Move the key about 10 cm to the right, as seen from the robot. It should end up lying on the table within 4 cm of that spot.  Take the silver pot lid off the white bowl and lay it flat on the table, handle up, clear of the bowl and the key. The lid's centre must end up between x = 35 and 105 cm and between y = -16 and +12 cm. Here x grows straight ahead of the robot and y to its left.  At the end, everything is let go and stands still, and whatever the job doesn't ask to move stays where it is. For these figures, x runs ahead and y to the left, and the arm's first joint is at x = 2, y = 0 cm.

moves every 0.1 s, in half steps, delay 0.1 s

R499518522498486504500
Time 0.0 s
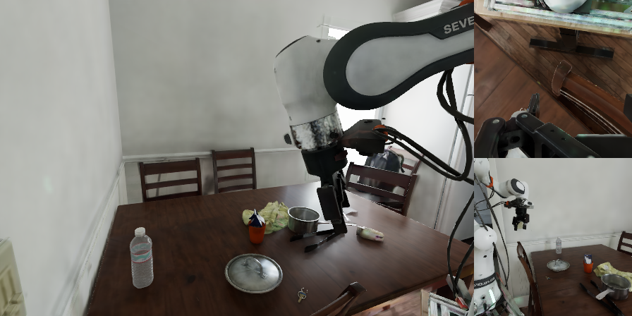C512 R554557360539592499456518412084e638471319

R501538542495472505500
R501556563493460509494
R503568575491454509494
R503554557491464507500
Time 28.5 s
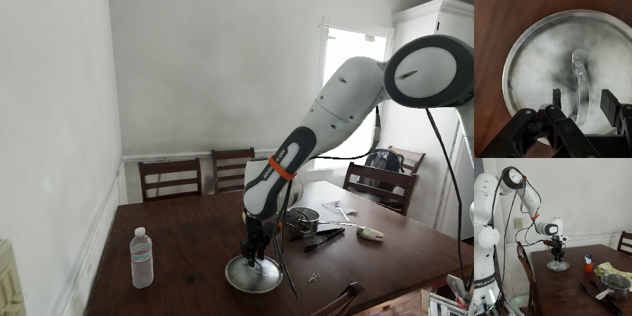C512 R518628421503600499431502427044e578485359

R490514503501496506500
R490510503501496506500
R490506503499498506500
R490504503499498506500
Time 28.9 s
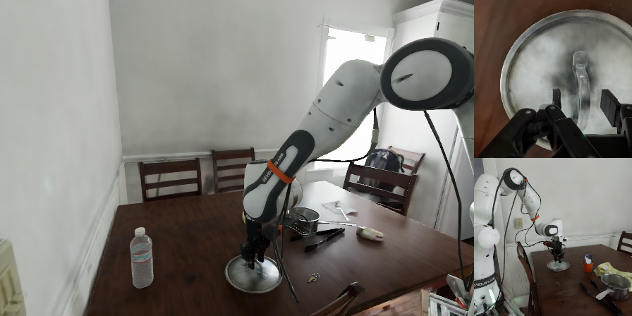C512 R518630421503600500431502427044e577485360

R490504503499498506500
R492504503501496506500
R496504504
hold
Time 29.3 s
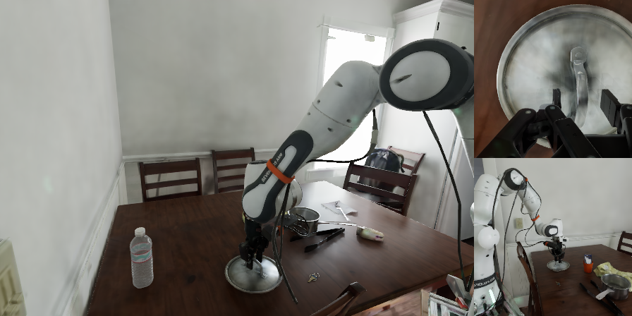C512 R516630421501600500432501427044e577486360

hold
R502498496
R502498496
R502498496
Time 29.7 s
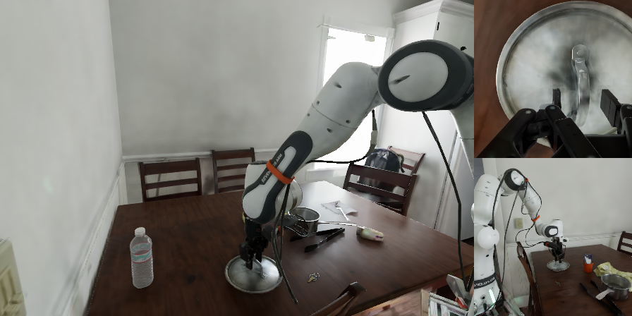C512 R516631421500600500433500426044e577486360

R502498496
R504498496
R504498496
R504498496
R502496498
R502496498
R500496498
R500496498
R500496498
R500496498
hold
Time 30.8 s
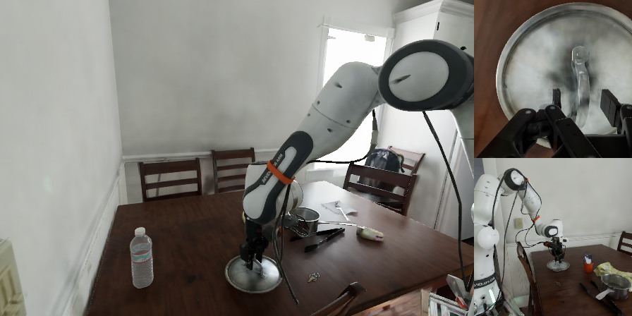C512 R516631421500600500433500426044e577486360

hold
hold
hold
hold
R500500500500500500460
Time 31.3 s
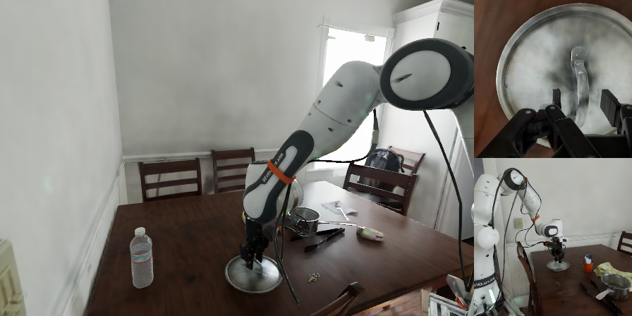C512 R516630421500600500433500426044e577485360

R500500500500500500460
R500500500500500500460
R500500500500500500468
R500500500500500500477
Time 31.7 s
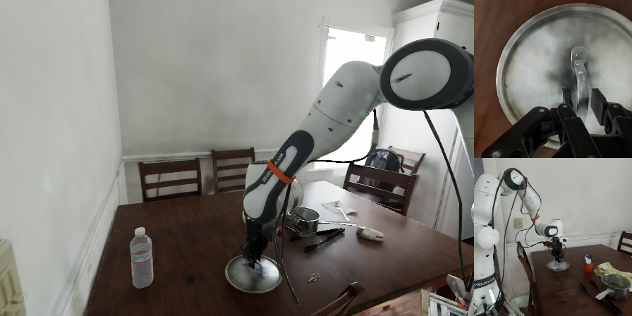C512 R516630421500600500433500426015e577485360

R500500500500500500485
R500500500500500500488
R500500500500500500488
R500500500500500500488
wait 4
R500474500
R500446500
R481416510
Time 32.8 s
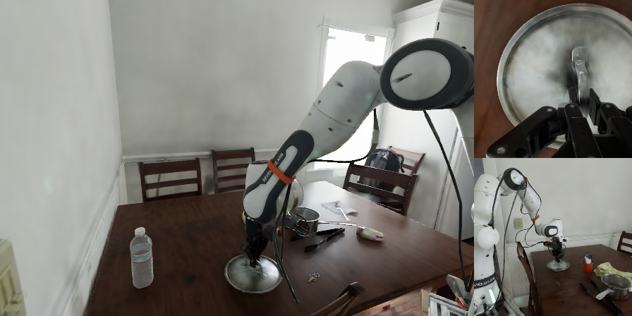C512 R516630421500600500433500426012e578485360

R465394520
R444412534
R426442548
R417474555501504494490
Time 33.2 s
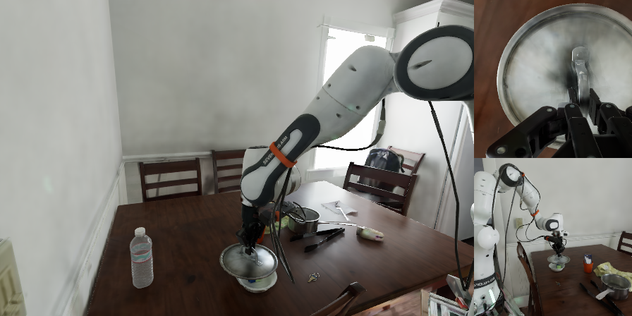C512 R510616423497600500434498425012e581483358

R410498560501504492490
R404512563501504492490
R400516565501504492490
R396518566501504494490
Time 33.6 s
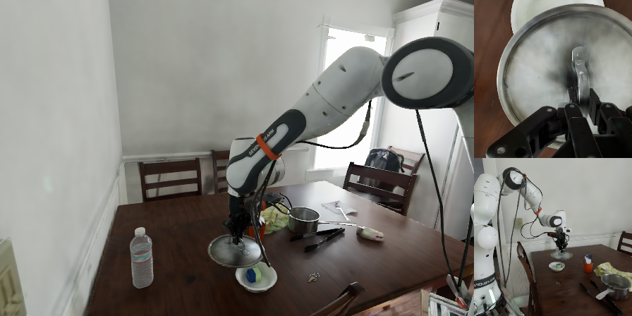C512 R500614428498600500433498425012e577486360

R396516566499504494490
R396514566498504496490
R398526567498504496490
R400540567
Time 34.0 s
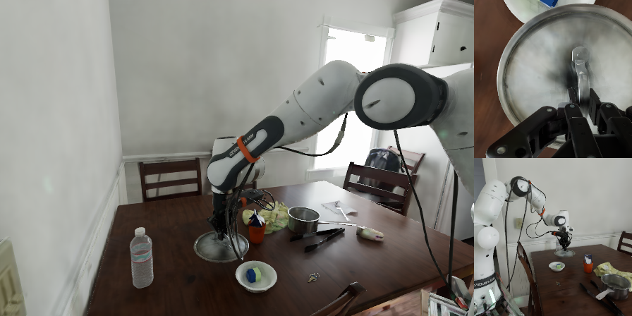C512 R487614435499600501434500425012e569495364

R406550564498504496490
R424572551498504496490
R441582541496504498490
R456584531496506498490
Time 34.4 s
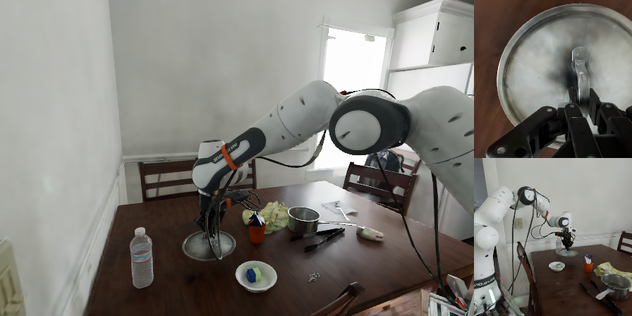C512 R475621442499600501434501425012e561508370

R467576526496506498490
R475554521498506498490
R480544518
R482536514
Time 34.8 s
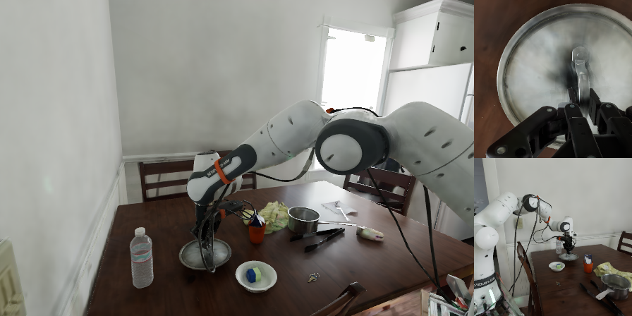C512 R473630444500600501434501425012e557516373

R486534513
R489532511
R489532511
R489532511
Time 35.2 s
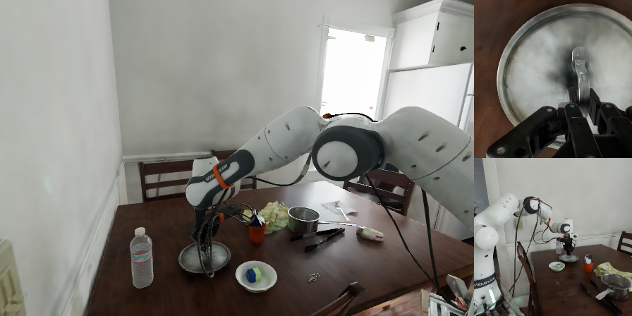C512 R472633444501600501434501425012e556518373

R489532511
R489530511
R486524513
R486518513
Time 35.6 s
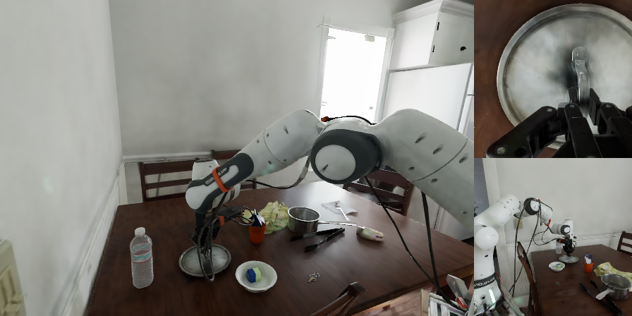C512 R473636444502600500434501425012e556520374

R486514513
R486512513
R486512513
R491512511
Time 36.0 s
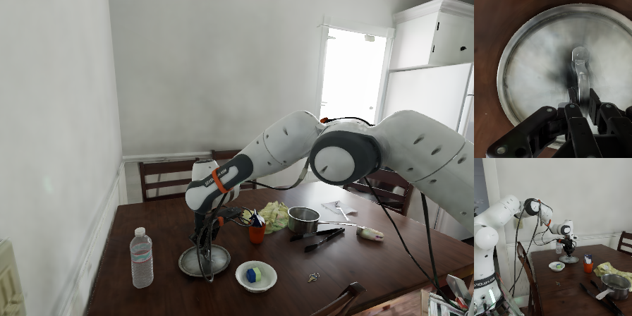C512 R472636444501600500433501425012e556521374

R493512507
R496506504
hold
R502502496
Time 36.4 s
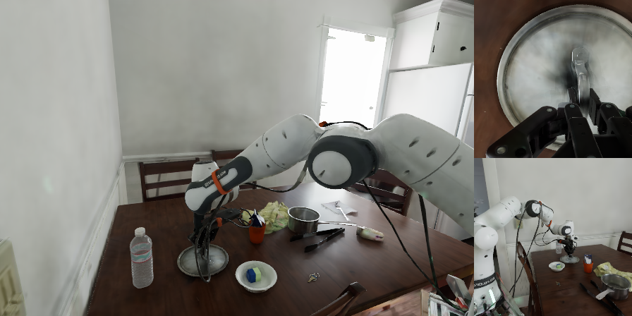C512 R470638446500600501432500427012e556523375

R505502495
R505502495
R505502495
R505502495498498500534
R505502495498498500534
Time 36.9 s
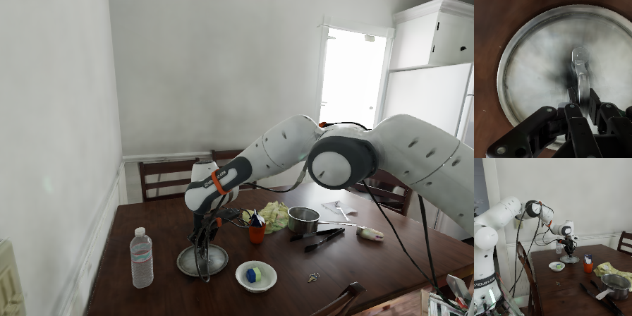C512 R470638446500600501432500427012e556523376

R505502495498498500533
R506500499498500500525
R506498501498500500517
R506496501500500500509
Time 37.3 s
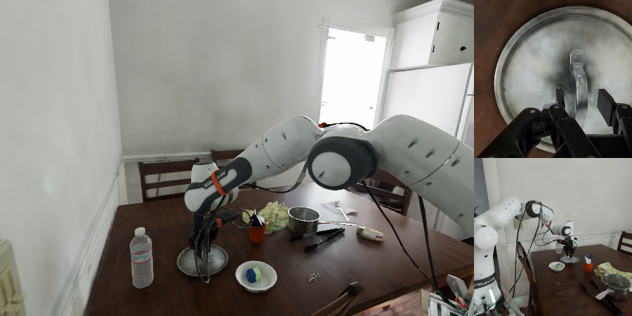C512 R471638445500600500432500427045e555524376

R504496500
R502496498
R502496498
R502496498
R502496498
R502496498
R502496498
R500496498
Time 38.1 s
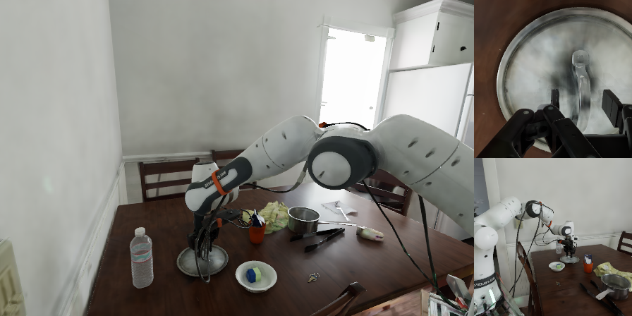C512 R471638445500600500432500427046e556523376

R500466498500498500507
R500438498500498500507
R500398498500500500523
R504368496500500498517
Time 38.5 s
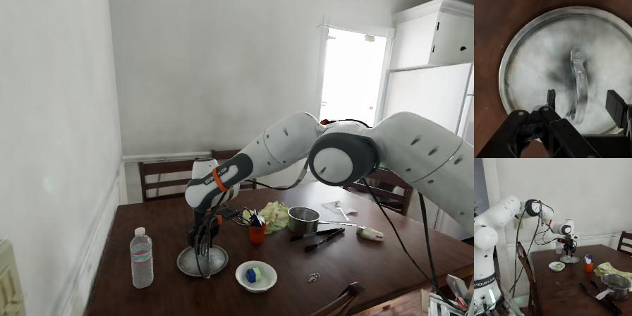C512 R470634446499600500432499426055e557521375

R508362497500500496528
R512366499500500496520
R516414502501500494512
R518458504503500492500
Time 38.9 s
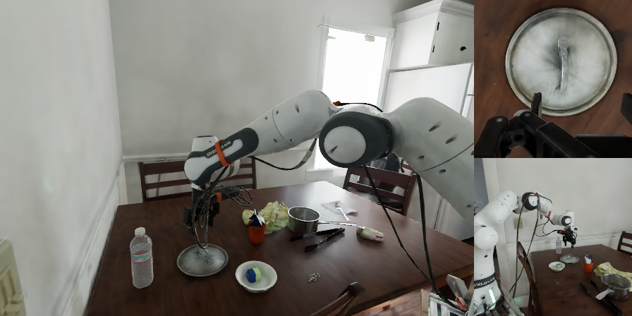C512 R469611444497600498433497426084e560511373

R517494508503500492500
R515512510505500493500
R513512510505500493500
R509508511505500495500
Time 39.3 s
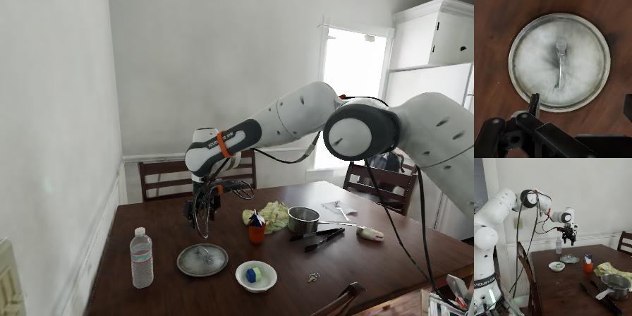C512 R470610444498600498433497426084e561509372

R505504511504502496500
R501504510
R499504506
R498504504
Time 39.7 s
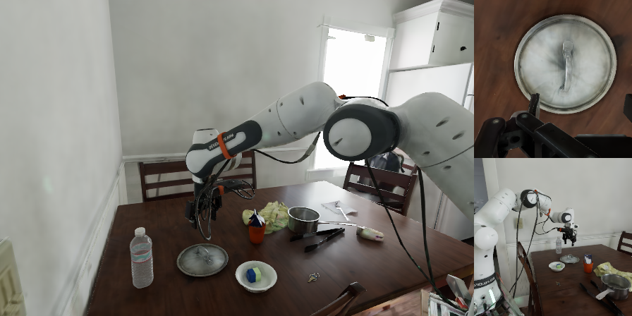C512 R471610445500600499433499426084e561509373

R496502502
R494502501
R494500501
R496500504
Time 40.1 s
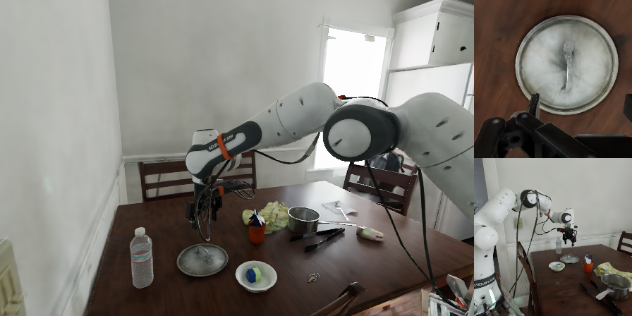C512 R472610445500600499432500426084e561509372

R496500504
R496500504
R496500504
R496500504
hold
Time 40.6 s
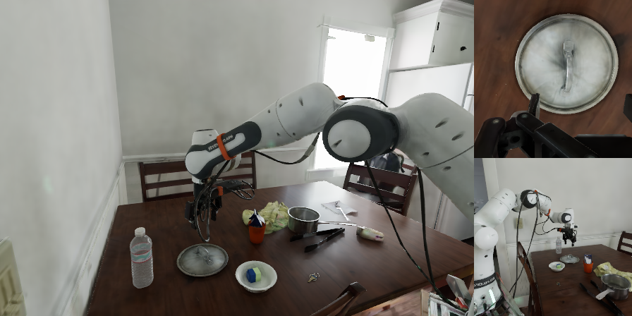C512 R471610445500600500432500427084e561509372

hold
hold
hold
hold
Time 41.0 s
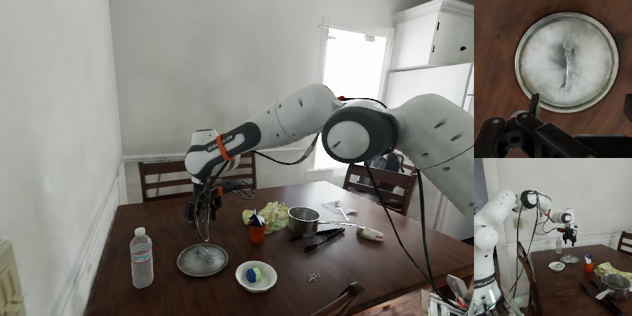C512 R471610445500600500432500427084e561510372

hold
hold
hold
hold
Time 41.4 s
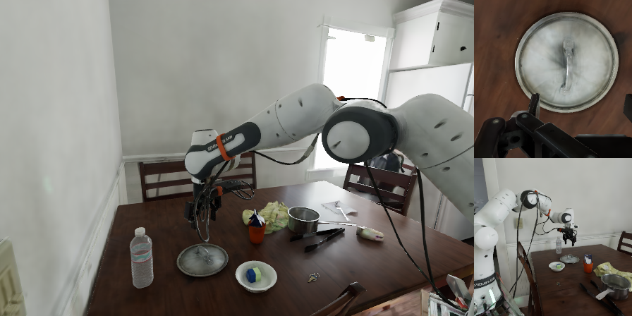C512 R471610445500600500432500427084e561510372

hold
hold
hold
hold
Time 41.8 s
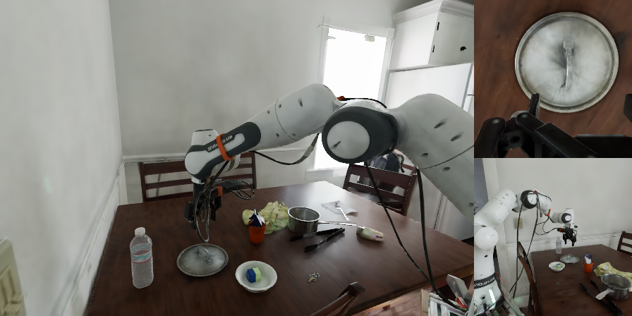C512 R471610445500600500432500427084e561510372

hold
hold
hold
hold
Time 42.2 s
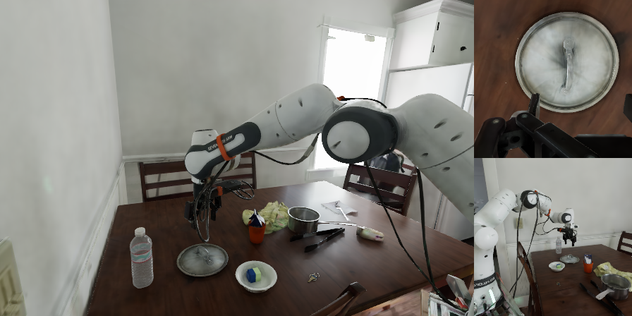C512 R471610445500600500432500427084e561510373

done
